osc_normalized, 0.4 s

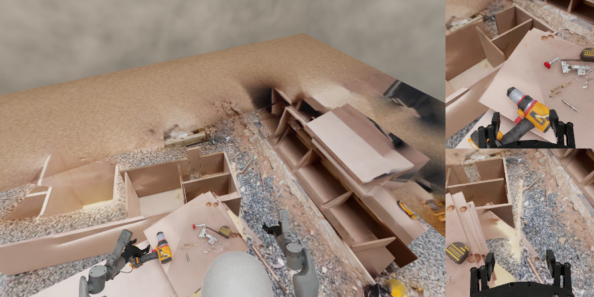R 462 -226 304, 81 11 -58, 13 -99 0, 70. L 362 415 294, 74 -32 -59, -38 -92 1, 70. Camera -66 48 1403, 69 -2 -72, 0 -100 2

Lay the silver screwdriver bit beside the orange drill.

[0.000, 0.000, 0.000, 0.000, 0.000, 0.000, -1.00, 0.030, -0.220, 0.008, 0.001, 0.133, 0.101, 0.37]
